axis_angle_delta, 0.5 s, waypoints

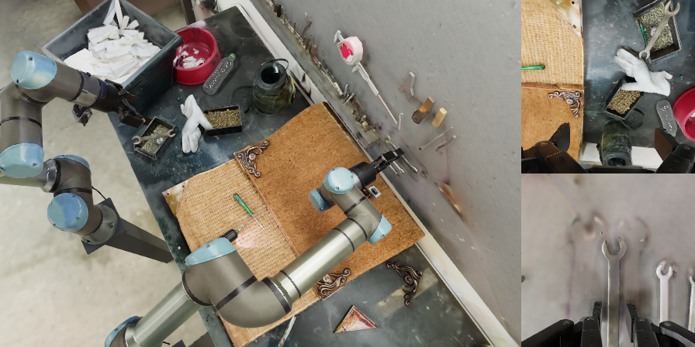R 996 -139 276, 100 -6 0, 0 -2 -100, 28. L 376 360 422, 48 -2 -88, -1 100 -3, 88. Camera 392 -245 1210, 19 30 -93, 84 -55 0

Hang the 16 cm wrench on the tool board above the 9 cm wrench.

right position: -0.2 0.0 -0.1; rotation: 0.64 0.13 -0.76 0.2; gripper: 0.0
